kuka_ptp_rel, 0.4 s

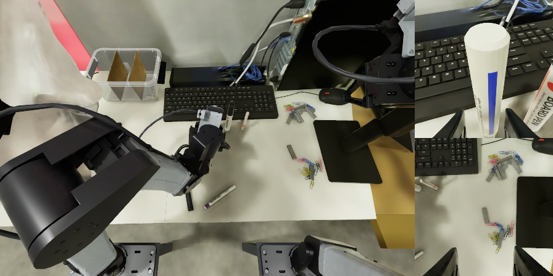R joints -12 77 98 -84 -6 -12, 276 -271 315, 46 1 -89, 2 -100 0, 44. L joints -43 111 37 49 -29 -11, 375 -11 66, 91 -20 -37, -22 -98 -2, 32. Camera 53 5 572, 47 0 -88, 0 -100 0

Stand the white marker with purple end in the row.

R: GRIP(44.3)
L: PTP_REL {A1 -3.33, A2 -20.92, A3 -0.60, A4 -37.39, A5 8.25, A6 -4.39}
L: GRIP(32.5)
